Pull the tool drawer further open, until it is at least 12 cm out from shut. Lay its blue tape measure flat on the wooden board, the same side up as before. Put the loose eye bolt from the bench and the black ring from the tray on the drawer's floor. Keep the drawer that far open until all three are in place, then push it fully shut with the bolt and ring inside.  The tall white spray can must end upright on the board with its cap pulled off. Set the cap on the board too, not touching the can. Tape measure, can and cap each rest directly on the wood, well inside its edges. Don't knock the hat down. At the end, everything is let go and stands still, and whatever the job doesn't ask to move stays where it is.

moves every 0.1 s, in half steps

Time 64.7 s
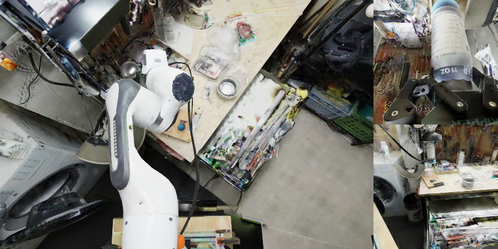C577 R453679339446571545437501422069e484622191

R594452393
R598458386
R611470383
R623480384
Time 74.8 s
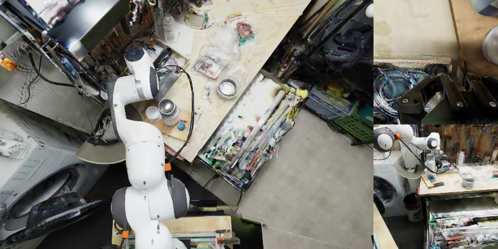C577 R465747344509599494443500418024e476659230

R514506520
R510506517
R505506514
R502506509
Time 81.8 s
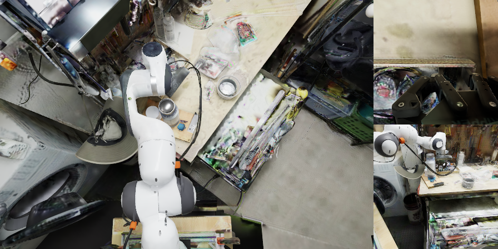C577 R473746352500600499442499418041e481665233

R500522500
R499516498
R499510498
R499508498
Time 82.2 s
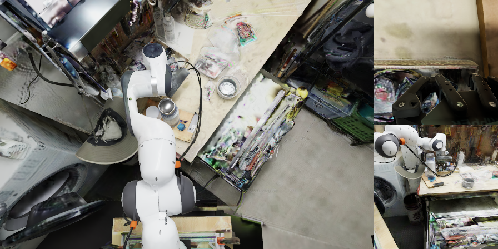C577 R473748352500600499442499418041e481666234

R499506498
R499506498
R499504498
hold
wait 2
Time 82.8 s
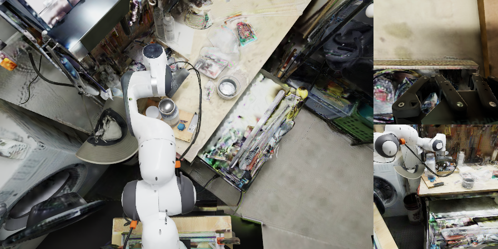C577 R473748352500600499442499418041e481666234

hold
hold
hold
R500502498500498500460
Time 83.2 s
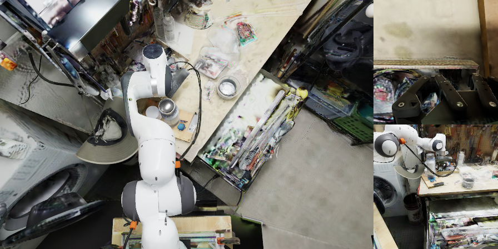C577 R472748352500600500443500418040e481665233

R500500498500498500460
R501502496500498500461
R501502496498498500471
R501502496498498500473
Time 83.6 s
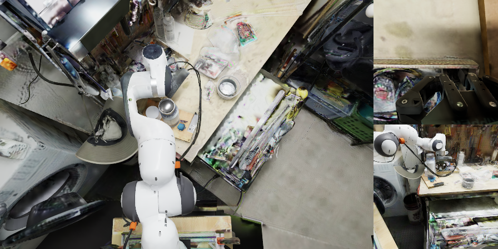C577 R472748352500600501443500418028e481665233

R501502496498498500473
R501502496498498500473
R501502496
R501502496
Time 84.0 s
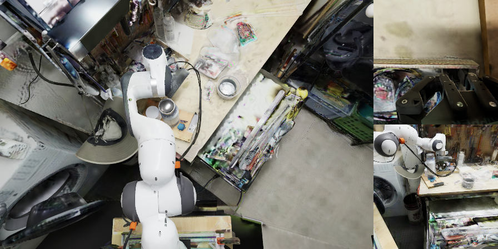C577 R472748352500600501443500418028e481664233

R501502496
R501502496
R501502496
R501502496
R501502496
R501502496
R501502496
R501502496
R501502496
R501502496
R501502496
R501502496
R498496493
R497490489
R495478486
R495466486
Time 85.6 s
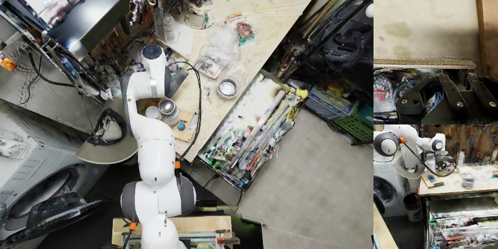C577 R472748351500600499444500417028e481664233

R496438491
R499410496
R515378499
R526356502504504501490
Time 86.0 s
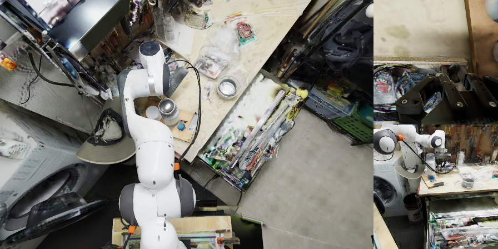C577 R472740349501600497444498417028e481661232

R576370508504510501490
R622394513506516501490
R659428506506522501490
R676450497505524503490
